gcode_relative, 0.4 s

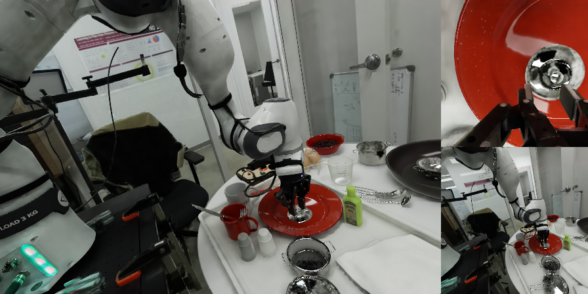R 575 -20 47, -1 0 -100, 99 13 -1, 37. Camera 246 -479 507, 29 89 -34, 88 -39 -28

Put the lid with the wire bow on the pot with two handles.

G91 G1 X-32.6 Y-42.9 Z12.4 A0.2 B0.4 C0.0 S36.8
